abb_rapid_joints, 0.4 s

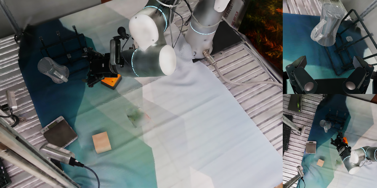R joints 17 -21 -5 142 -107 43 124, 567 -59 126, 55 -62 -56, -39 -78 49, 92. Camera 642 560 998, -24 -40 -88, -88 47 3
MoveAbsJ [16.9,-20.6,-5.4,142.0,-106.8,42.9,124.4], vmax, fine, tool0;
g_MoveTo 92.2;

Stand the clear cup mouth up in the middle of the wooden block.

MoveAbsJ [30.4,-44.1,-1.2,125.1,-89.5,14.1,143.3], vmax, fine, tool0;
g_MoveTo 92.8;
